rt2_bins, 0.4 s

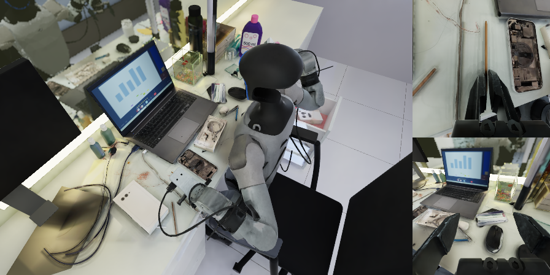R 164 -284 188, 88 36 -29, 36 -93 -5, 82. L 134 217 21, 55 -31 -78, -18 -95 25, 3. Camera -82 460 724, 31 -52 -80, -86 -52 0

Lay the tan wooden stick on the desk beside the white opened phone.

0 128 128 128 128 128 128 0 128 128 128 128 128 128 255
